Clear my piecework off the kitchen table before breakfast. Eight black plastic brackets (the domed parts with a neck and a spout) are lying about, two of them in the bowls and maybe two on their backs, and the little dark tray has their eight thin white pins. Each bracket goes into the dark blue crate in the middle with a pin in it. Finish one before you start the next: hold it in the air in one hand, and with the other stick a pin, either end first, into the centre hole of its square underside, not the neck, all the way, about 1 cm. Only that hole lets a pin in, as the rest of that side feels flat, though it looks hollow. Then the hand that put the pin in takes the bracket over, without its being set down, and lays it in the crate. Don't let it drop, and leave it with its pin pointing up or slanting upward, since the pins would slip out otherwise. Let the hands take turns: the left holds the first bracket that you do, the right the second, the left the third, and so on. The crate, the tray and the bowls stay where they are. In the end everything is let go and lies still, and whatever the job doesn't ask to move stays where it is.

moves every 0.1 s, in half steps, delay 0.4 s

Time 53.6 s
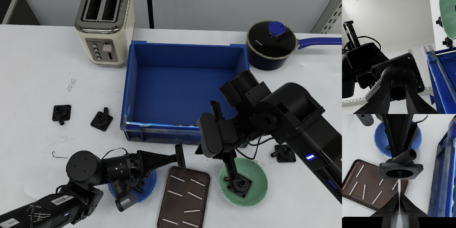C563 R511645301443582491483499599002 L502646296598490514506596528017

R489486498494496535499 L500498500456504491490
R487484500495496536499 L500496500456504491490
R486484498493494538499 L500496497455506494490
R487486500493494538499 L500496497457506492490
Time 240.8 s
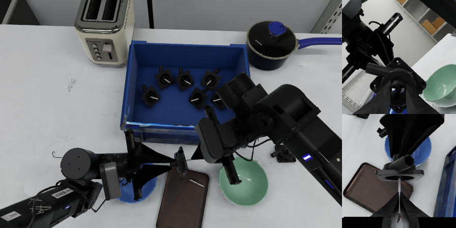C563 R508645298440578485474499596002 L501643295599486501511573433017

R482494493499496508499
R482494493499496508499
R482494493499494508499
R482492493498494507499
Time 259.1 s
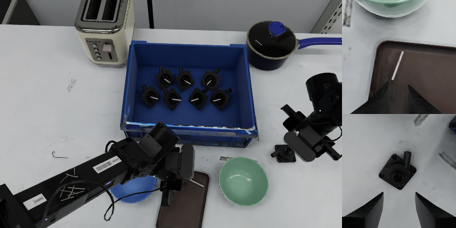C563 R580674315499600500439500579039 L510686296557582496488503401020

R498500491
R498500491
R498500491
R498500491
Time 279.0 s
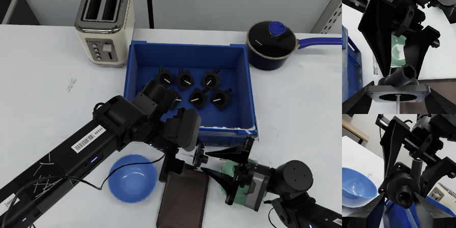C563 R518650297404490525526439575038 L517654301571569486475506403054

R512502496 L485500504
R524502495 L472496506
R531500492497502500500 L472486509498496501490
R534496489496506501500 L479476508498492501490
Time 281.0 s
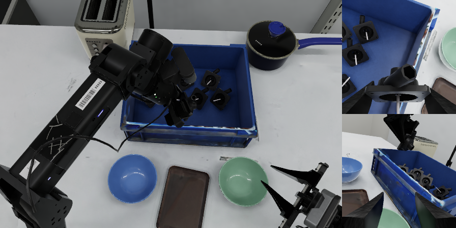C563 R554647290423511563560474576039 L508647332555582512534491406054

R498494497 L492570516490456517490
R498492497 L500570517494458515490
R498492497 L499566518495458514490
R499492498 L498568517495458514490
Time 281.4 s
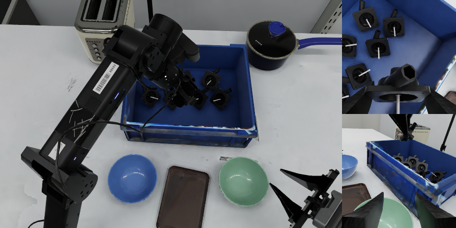C563 R558647289428517568565482574039 L506650342542589518557489419054

R499494498 L496574515494456515490
R499496498 L498572514494458515490
L497546512498472511490
L496540511498472511490
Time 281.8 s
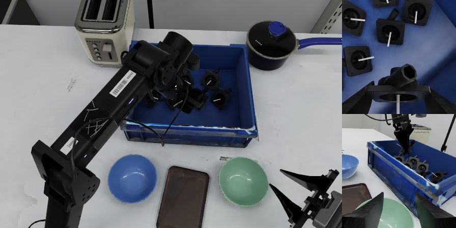C563 R558647288428517567565482574039 L505664342529594520577490437054

L497538510498470511490
L497540510498474511490
L496532508498474511490
L496526508498474511490
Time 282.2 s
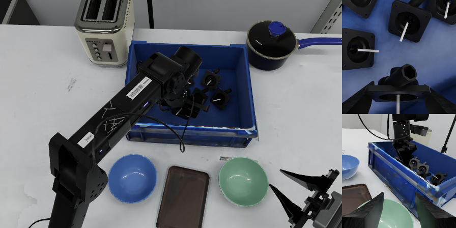C563 R557647288428516567564481574039 L504675342517597520589494455054

L494524505497476512490
L492520503497482510490
L491516504499486508490
L492516506500490507490
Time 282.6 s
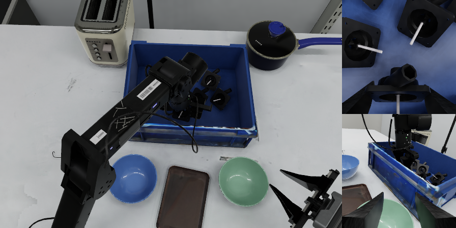C563 R557646288428516567564481574039 L504682343509598519595497470054

L494518505503492508490
L494518505503494508490
L495514506502496506490
L495508506504496505490
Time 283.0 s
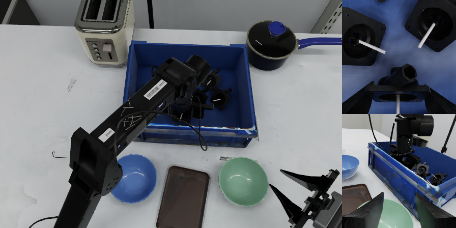C563 R557646288428516567564481574039 L504685342504599516598500480054

L495504506
L495502506
L495500506
L495500506
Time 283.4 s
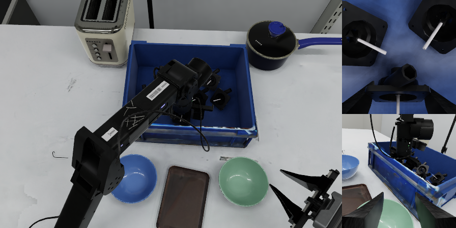C563 R557646288428516567564481574039 L504687342502599516598501482054

L496500505
hold
hold
hold
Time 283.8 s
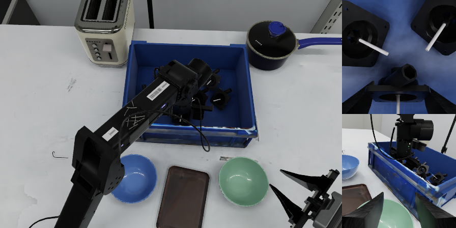C563 R557646288428516567564481574039 L504688342501599516599502483054

hold
L500500500500500500514
L501500502500500500512
L500500500500500500510
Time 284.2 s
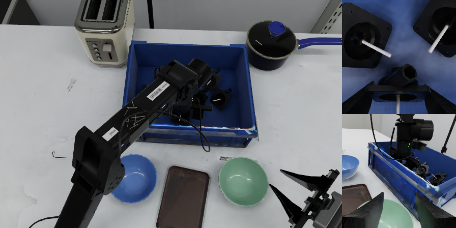C563 R557646288428516567564481574039 L503688343500599517599503484054

hold
L499504498
hold
L500480497
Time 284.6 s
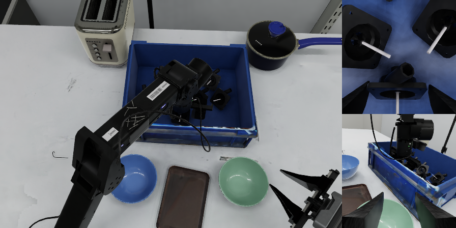C563 R557646288428516567564481574039 L503687343500598518599503484064

L500458497
L499428496507500500500
L497414492513500500500
L500400493522498499500
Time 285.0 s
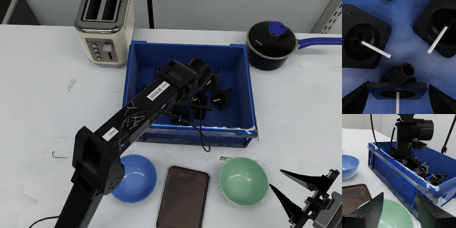C563 R557646288428516567564481574039 L503687343500598518599503484064

L502390493529498498500
L507392492533496498500
L508396491533496498500
L510408493532496496500
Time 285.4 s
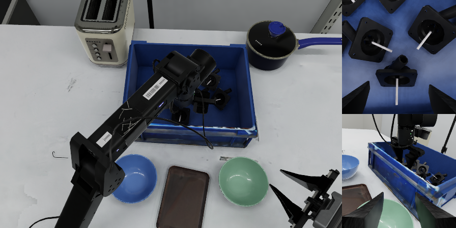C563 R557646288428516567564481574039 L504674343500597524599504484064

L506418495532496496500
L504440499525496496500
L504454502519498498500
L501476502509498498500
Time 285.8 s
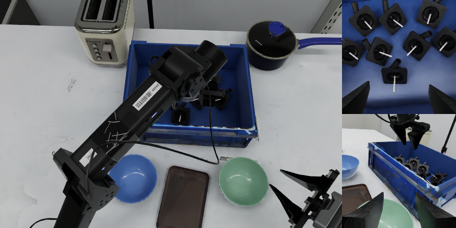C563 R557646288428516567564481574039 L506654342502590544599505486064

L498486501
L498494501
L498494501
L498494501
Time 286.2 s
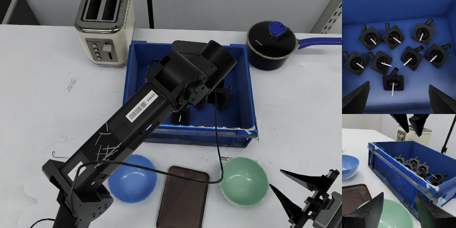C563 R557646288428516567564481574039 L508644341503583556599505487064

L498494501
L498496501
L498496501
hold
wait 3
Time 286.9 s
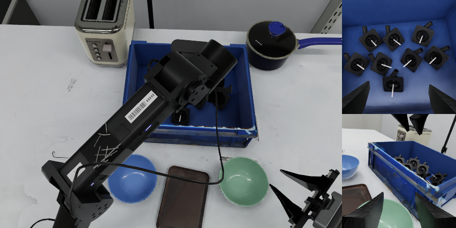C563 R557646288428516567564481574039 L508643341503582557599505488064

hold
hold
hold
hold
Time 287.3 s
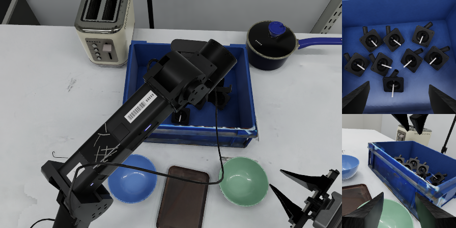C563 R557646288428516567564481574039 L508642341503582557599505488064

hold
hold
hold
hold
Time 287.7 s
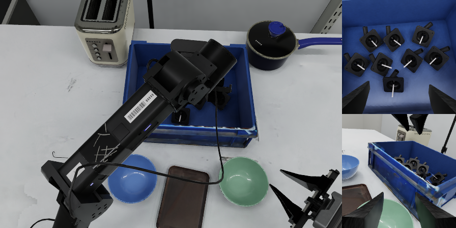C563 R557646288428516567564481574039 L508642341503582557599505488064

hold
hold
hold
hold
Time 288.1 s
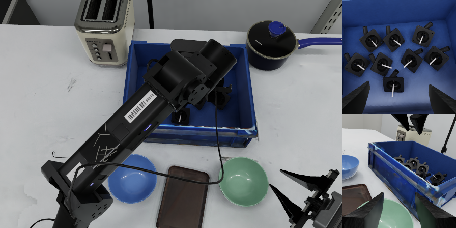C563 R557646288428516567564481574039 L508642341503582557599505488064

done
